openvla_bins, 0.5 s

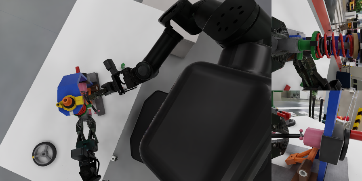R -238 45 857, -84 39 39, 37 -13 92, 11. L -242 131 810, -21 -84 51, 97 -22 4, 26. Camera 958, 0 -18 -98

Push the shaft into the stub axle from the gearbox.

127 123 127 128 129 133 0 128 128 128 128 128 128 0
